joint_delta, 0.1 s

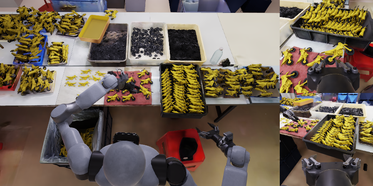R joints -132 49 108 121 51 -35 -55, 300 -451 206, 74 32 -59, 39 -92 -1, 90. L joints -10 -53 42 -83 -47 41 38, 588 -29 132, 22 -67 -71, -95 -31 1, 33. Camera -85 -47 1274, 49 1 -87, 5 -100 1

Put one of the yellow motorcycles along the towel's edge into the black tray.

L497498501502499499500485
